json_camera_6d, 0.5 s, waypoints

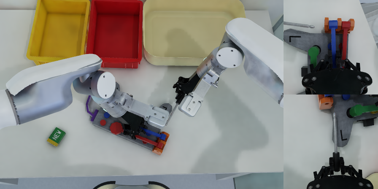R 123 7 854, -36 47 81, -84 -54 -6, 14. L 2 101 812, 44 50 75, -35 86 -37, 8. Camera 857, 3 -37 -93
{"right": {"position": [0.123, 0.007, 0.854], "rotation": [-0.407, 0.702, -0.585, -0.841, -0.538, -0.060], "gripper": 0.014}, "left": {"position": [0.002, 0.101, 0.812], "rotation": [0.828, 0.102, -0.551, -0.352, 0.860, -0.371], "gripper": 0.008}}

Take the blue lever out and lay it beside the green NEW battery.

{"right": {"position": [0.161, -0.010, 0.872], "rotation": [-0.818, 0.340, -0.463, -0.469, -0.862, 0.195], "gripper": 0.000}, "left": {"position": [-0.092, 0.127, 0.789], "rotation": [0.841, -0.012, -0.541, -0.224, 0.902, -0.368], "gripper": 0.000}}
